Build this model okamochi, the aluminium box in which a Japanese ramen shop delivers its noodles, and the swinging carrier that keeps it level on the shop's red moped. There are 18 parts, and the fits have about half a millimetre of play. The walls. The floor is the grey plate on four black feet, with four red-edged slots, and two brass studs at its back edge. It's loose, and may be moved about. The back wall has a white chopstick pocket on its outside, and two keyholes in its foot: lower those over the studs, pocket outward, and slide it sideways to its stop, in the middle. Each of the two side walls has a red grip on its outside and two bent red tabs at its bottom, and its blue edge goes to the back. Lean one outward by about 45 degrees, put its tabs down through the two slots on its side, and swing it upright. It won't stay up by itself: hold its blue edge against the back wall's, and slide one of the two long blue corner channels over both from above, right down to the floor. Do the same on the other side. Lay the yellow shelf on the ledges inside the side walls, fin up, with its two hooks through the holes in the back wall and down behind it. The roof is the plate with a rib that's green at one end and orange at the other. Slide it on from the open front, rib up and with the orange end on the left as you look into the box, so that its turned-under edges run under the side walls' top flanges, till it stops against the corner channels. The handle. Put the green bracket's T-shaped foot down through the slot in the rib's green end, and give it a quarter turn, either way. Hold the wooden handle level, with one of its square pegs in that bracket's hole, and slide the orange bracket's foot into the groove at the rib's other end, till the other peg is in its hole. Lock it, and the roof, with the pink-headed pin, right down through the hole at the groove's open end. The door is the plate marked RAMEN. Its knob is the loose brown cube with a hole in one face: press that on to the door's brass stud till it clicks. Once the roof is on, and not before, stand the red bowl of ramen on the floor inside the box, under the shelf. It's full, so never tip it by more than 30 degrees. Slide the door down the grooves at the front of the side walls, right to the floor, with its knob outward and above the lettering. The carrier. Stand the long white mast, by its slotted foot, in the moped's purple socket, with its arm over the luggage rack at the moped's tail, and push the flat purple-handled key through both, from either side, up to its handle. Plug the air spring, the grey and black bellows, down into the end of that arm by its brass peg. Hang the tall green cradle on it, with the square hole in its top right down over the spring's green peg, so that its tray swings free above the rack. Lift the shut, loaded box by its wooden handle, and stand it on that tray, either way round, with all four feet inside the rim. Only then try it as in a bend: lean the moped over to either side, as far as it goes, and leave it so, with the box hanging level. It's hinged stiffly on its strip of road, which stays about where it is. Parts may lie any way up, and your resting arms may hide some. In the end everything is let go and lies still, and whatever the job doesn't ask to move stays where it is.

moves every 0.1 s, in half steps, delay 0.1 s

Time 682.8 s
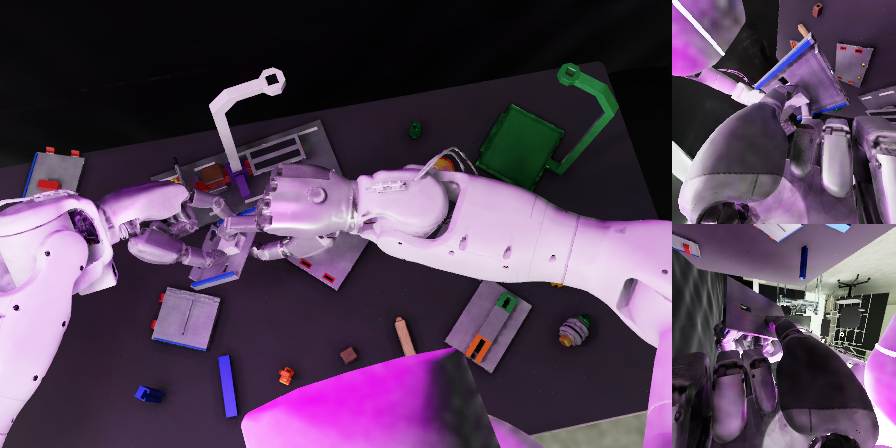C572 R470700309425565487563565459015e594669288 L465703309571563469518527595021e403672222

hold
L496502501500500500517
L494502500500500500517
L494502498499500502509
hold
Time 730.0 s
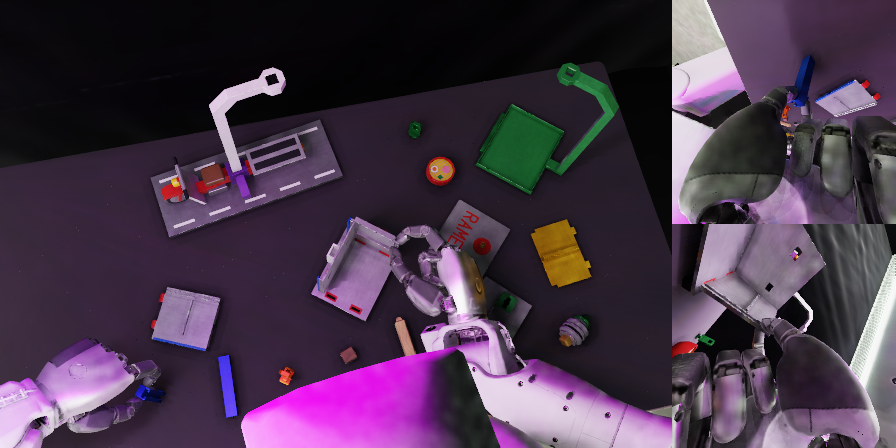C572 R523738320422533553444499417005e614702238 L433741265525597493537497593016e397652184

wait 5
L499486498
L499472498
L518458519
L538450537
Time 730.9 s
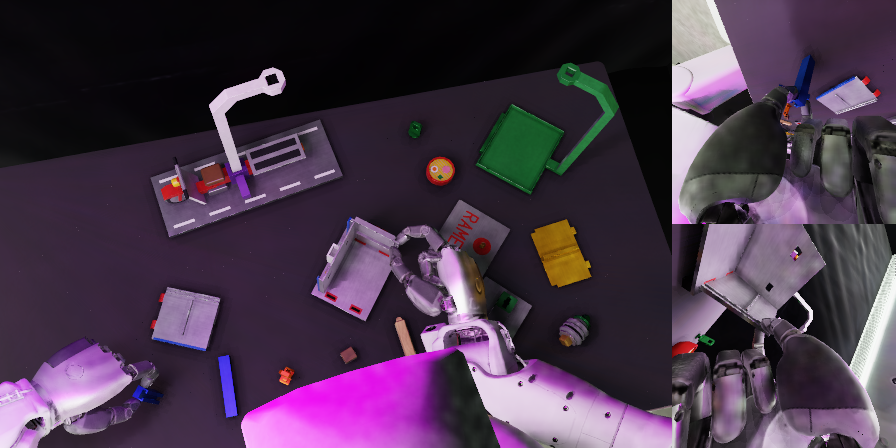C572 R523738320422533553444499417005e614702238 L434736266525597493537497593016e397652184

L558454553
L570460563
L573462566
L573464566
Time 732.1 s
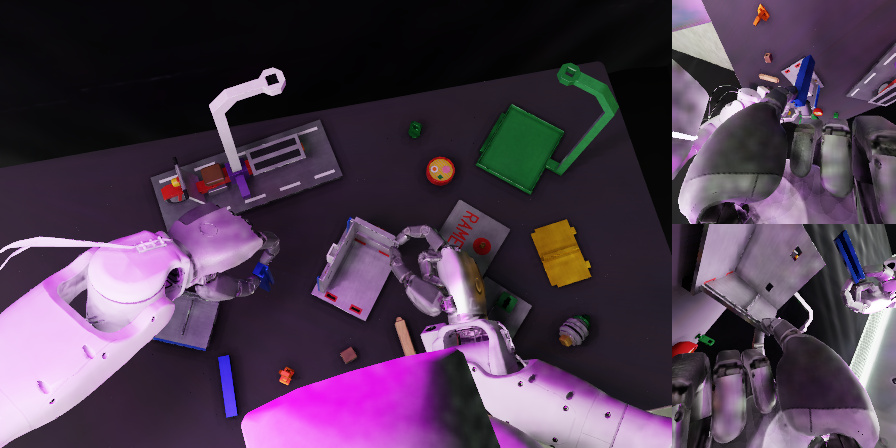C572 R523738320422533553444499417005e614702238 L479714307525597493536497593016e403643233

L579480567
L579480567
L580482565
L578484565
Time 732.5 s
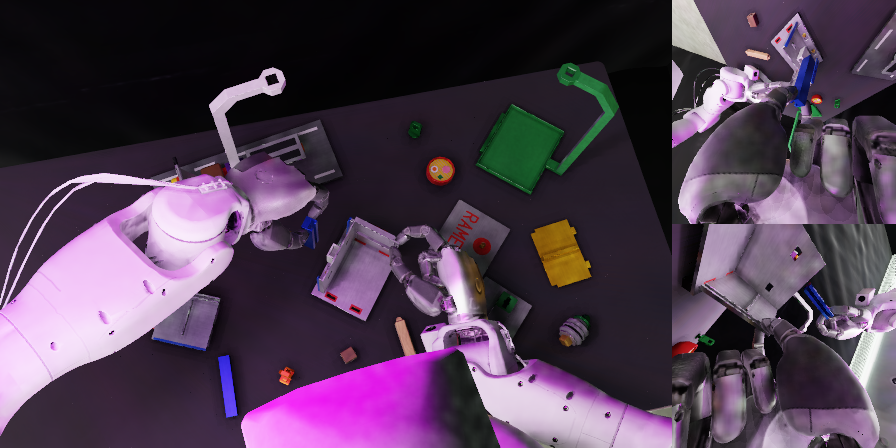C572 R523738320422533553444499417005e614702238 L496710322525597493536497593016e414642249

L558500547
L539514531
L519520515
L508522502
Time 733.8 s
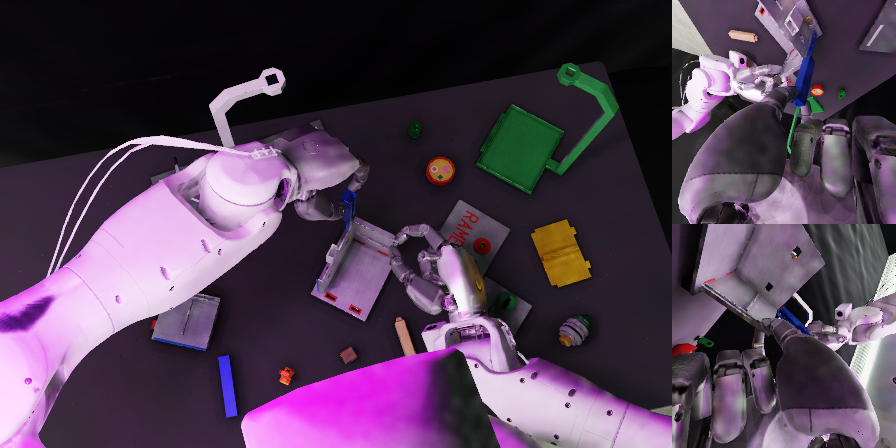C572 R523738321421533551445498416005e614702238 L505714329525597494540496592016e423645257

hold
hold
hold
hold
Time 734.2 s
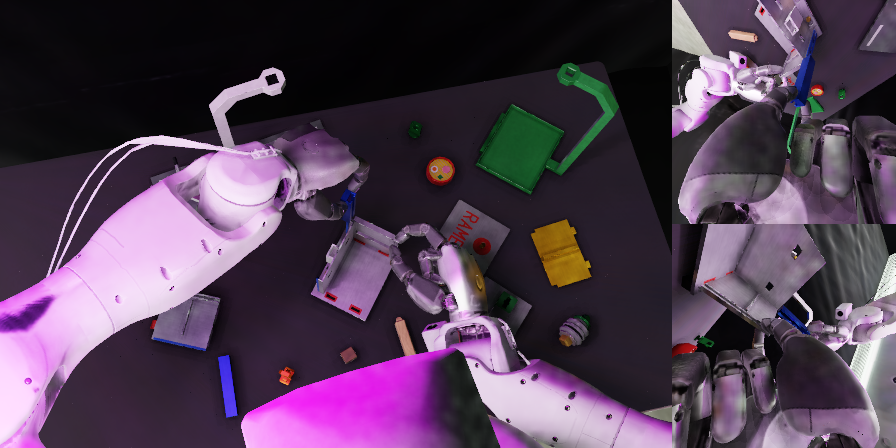C572 R523738321421533551445498416005e613702236 L505713329525597494540495592016e423645257

hold
L501500498
L499498498499498498490
L498506499
L498516501
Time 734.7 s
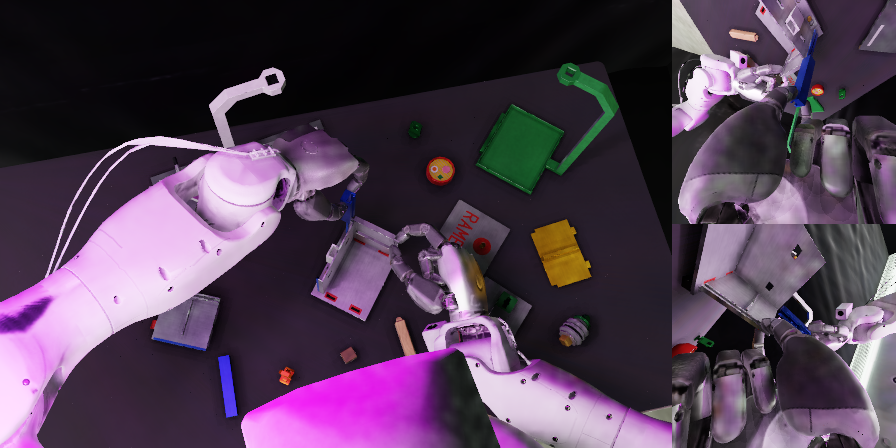C572 R523738321421533551445498416005e613702236 L504714329526596494539495592016e423645257

L500520500
L502518499
L501510498
hold
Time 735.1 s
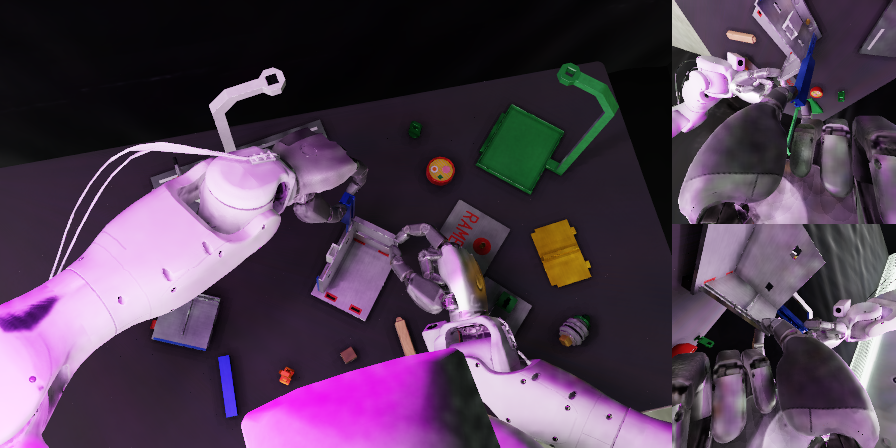C572 R523738321421533551445498416005e613702236 L504717329526596494539495592016e423646258

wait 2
L500502500
L500502500499502502490
L500512500
L500520500
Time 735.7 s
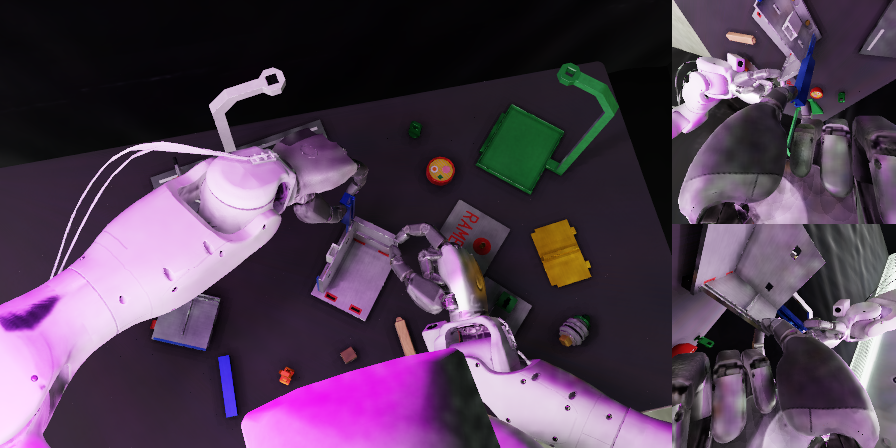C572 R523738321421533551445498416004e613702236 L504718329526596493539496592016e424647258

L500536500
L500550500
L502558501
L501558498
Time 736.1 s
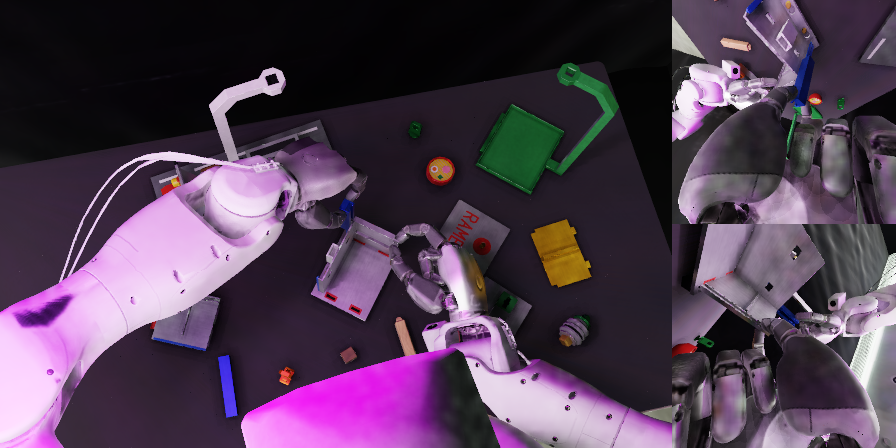C572 R523738321421533551445498416004e613702236 L504727329526596493540496592016e426651259

L501554498
L500548500
L500534500
L500522500
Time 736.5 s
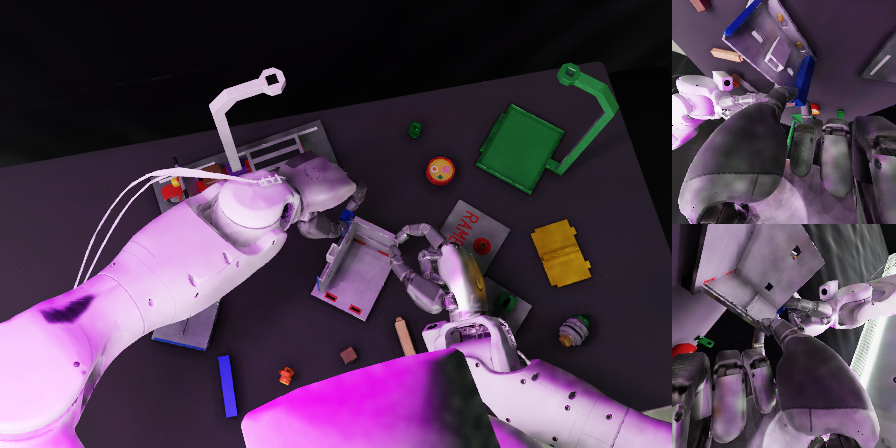C572 R523738321421533551445498416004e613702236 L504737329526596493539496592016e428656260

L500510500
hold
hold
hold
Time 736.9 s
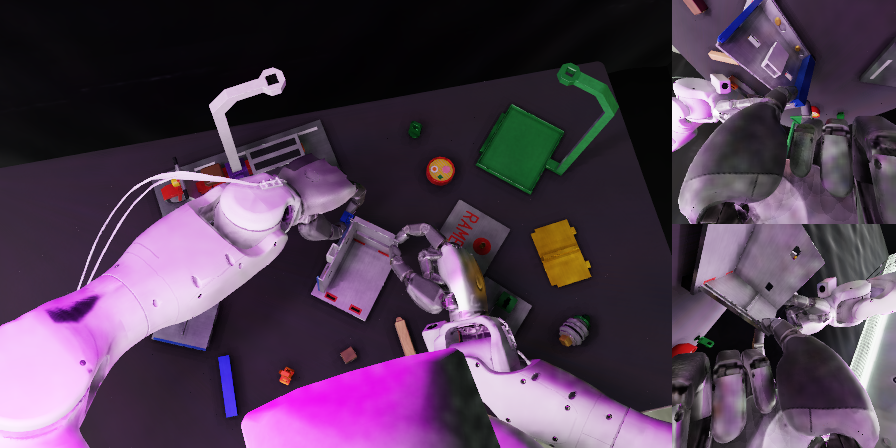C572 R523738321421533551445498416004e613702236 L504738329526596493539496592016e429657260

R500500500500500500514 L500500500500500500514
R500500500500500500505
L500500500500500500496
R498494499 L500500500500500500490
R498496499
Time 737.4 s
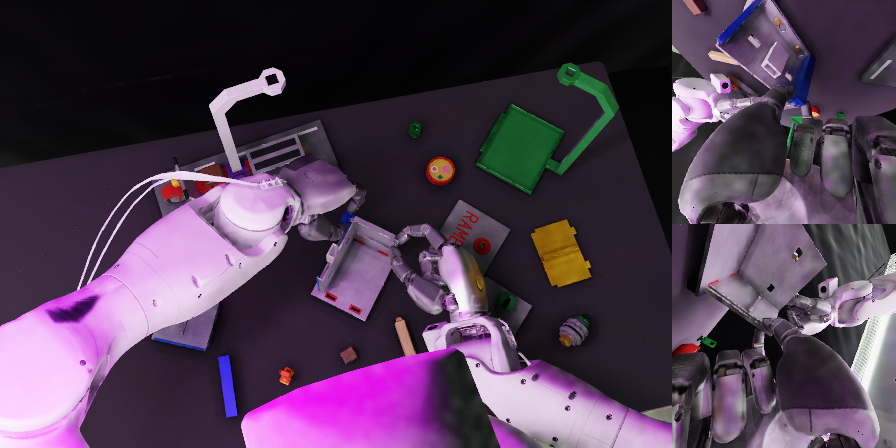C572 R523739321421533551445497417006e613702236 L504738329526596493539496592016e429657260

hold
hold
hold
R503502497502500501521 L496500501500500500520
R506504493502500501521 L491498504500500500520
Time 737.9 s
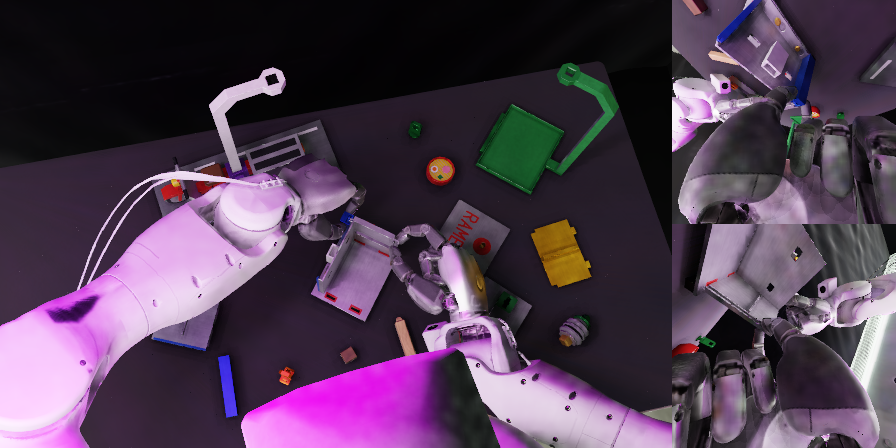C572 R523739320421533551445499416013e613702235 L504738329526596493540496592023e428657260

R505504497500500500511 L493498502500500500510
Re495506482
Re494508484
hold
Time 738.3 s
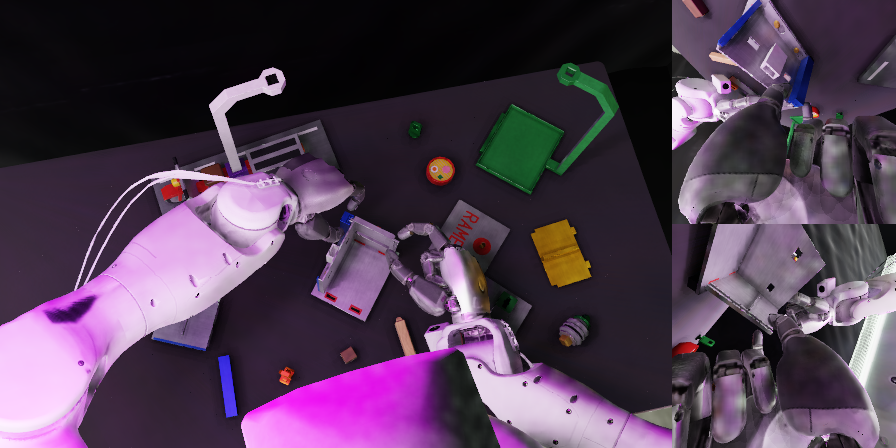C572 R524739320421533551445499416023e613703234 L504738329526596493540496592032e428657260

hold
hold
hold
hold
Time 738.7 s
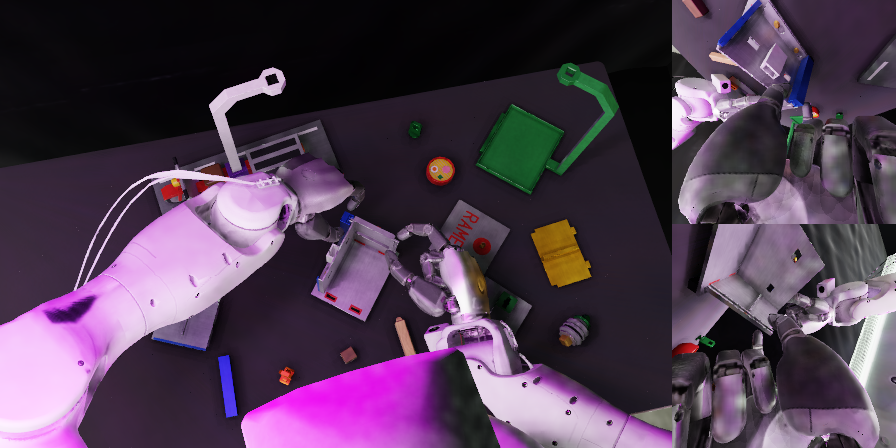C572 R524739320421532551445499416023e613703232 L503738329526596493540496592032e428656260

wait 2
R505498495 L496488501
R513494491 L493476502
R525490484e512494462 L480460499
R533486478e518492451 L467452493501498498500
R526490482 L431472473499492496500
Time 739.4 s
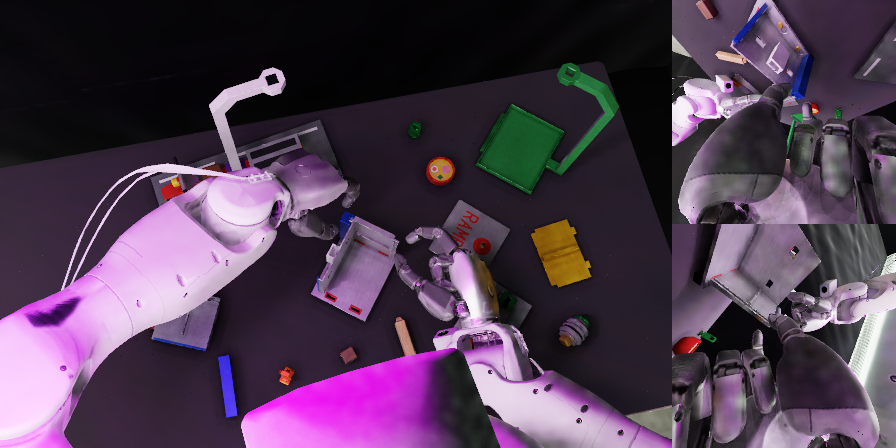C572 R528737317421532551445498416023e615702228 L499730329526596494539496592032e422653256

R517494490 L403498453497490495500
R508496494e494506469 L388512447497490495514
Re483512462 L388514447497490495514
L388520447497490495527
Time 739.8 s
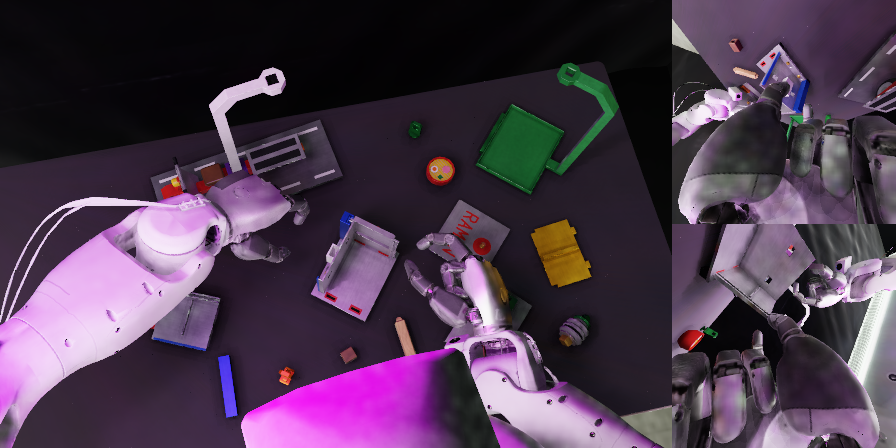C572 R531737315421533551445498416023e616701223 L477732318530595493533497594044e409651243

L390524447497490495521
Re485510477 L391528445495490495530
Re481512472 L393530444497490495522
L395536444497490497518
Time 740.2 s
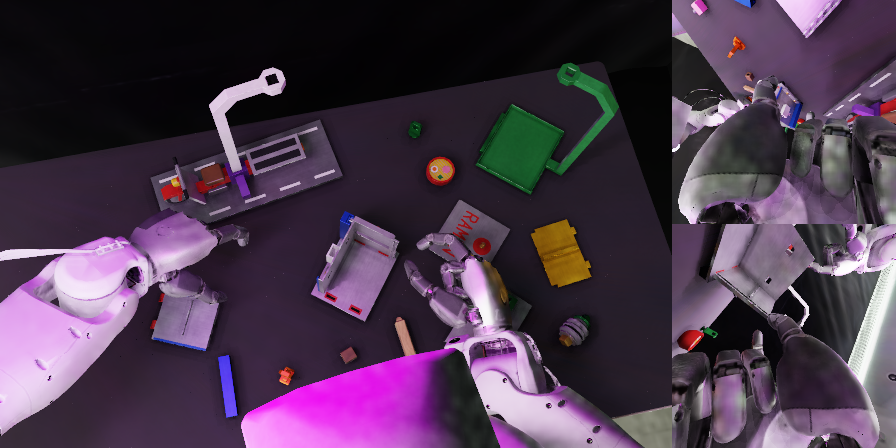C572 R530736315421533551445498416023e614703219 L454737306534594493526498596083e400652228

L398540447497490497509
L415536456497492497505
Re479510471 L431532465498492499500
Re477512471 L456522478
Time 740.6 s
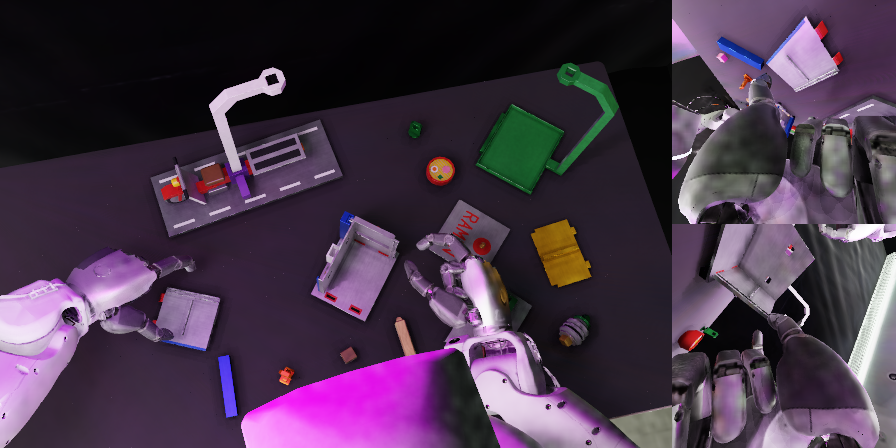C572 R530736315421533551446499416023e613703218 L436745297536593493520500598091e397653218

L473514486499498498500
L488506497
hold
hold
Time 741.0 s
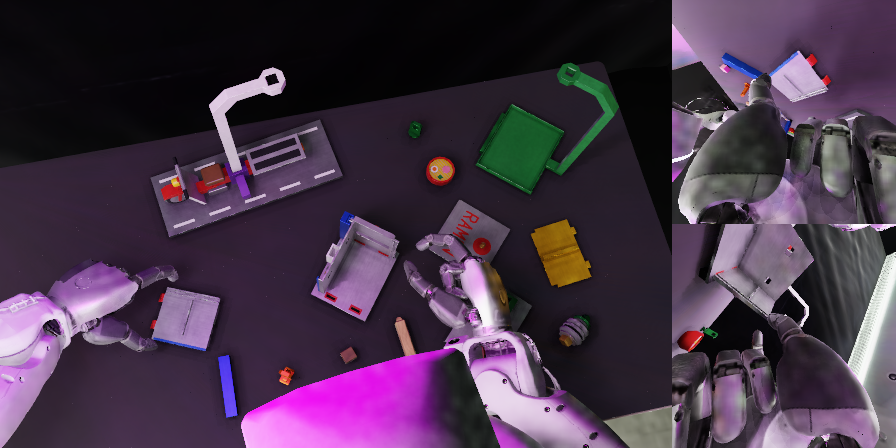C572 R530736315421533551445499416023e611704215 L432747295536593492519500598091e397654217

hold
hold
hold
hold
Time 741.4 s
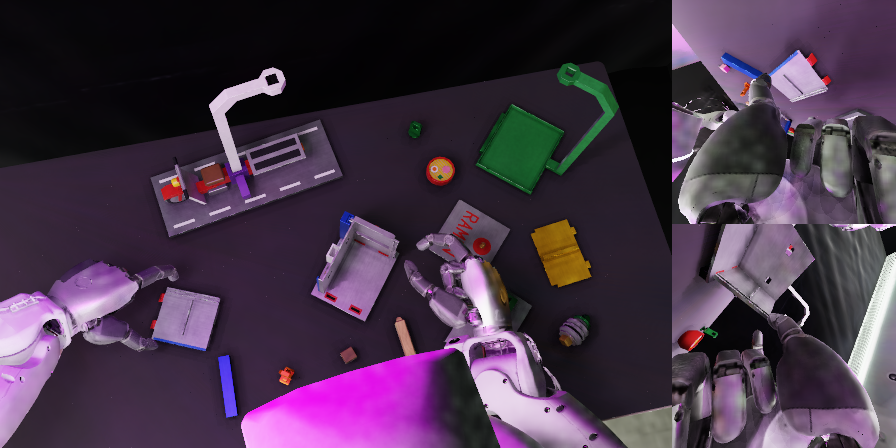C572 R530736315421533551445499416023e611704215 L432747295537593493519500598091e397655218

hold
L507516498
L511532497
L518548496
L522558496499498502500
L518544495
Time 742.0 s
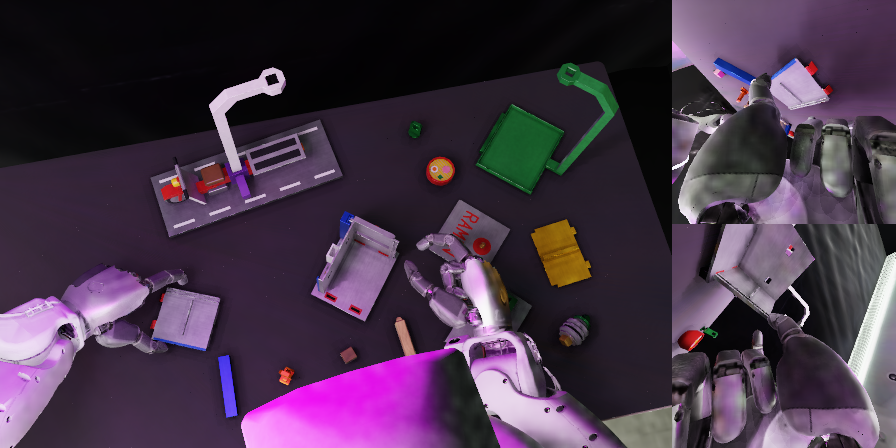C572 R530736315421533551445499416023e610704215 L436756294536593493519500598091e398657221

L511528497
L504512499500500500495
L502502499500500500495
L502500501500500500486
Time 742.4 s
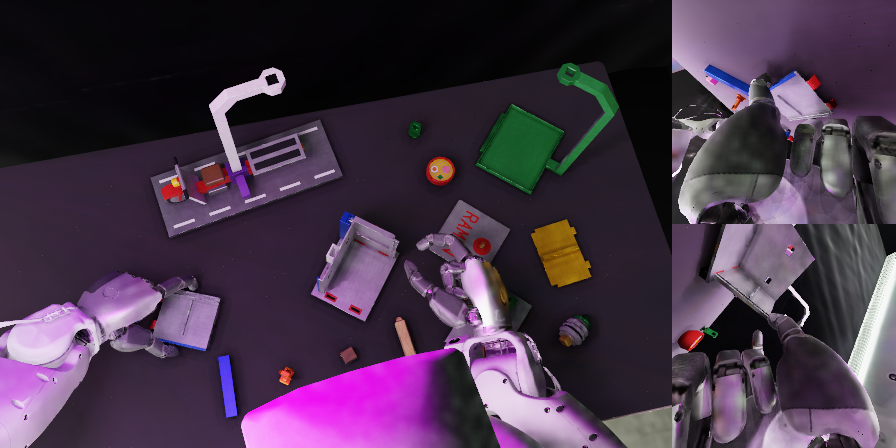C572 R530736315421533551445499416023e610704215 L437759294536593493519500598089e399659223

L501500502500500500489
L501500502500500500487
L500500500500500500488
L500500500500500500488
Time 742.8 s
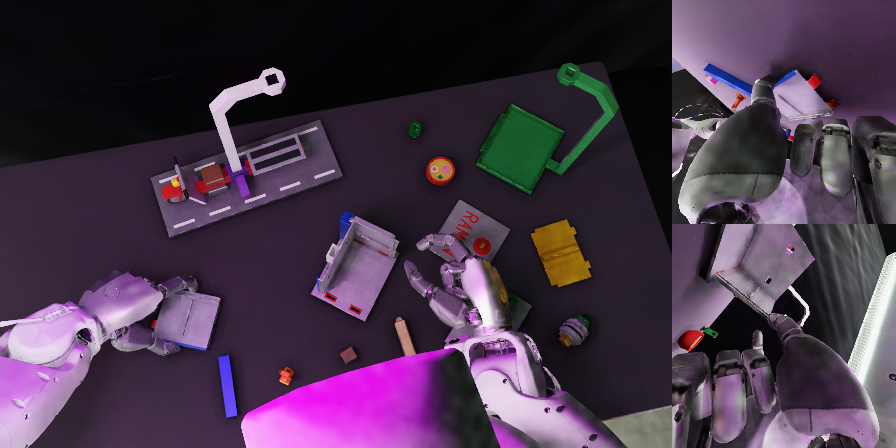C572 R530736315421533551445499416023e611704215 L438759294536593493519500598082e399659223

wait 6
R503488505489498503500 L500484500
R503476511479494507500 L500470500
R499456520459484512500 L517452515507508504490
R491438526441478519500 L537438531512516508490
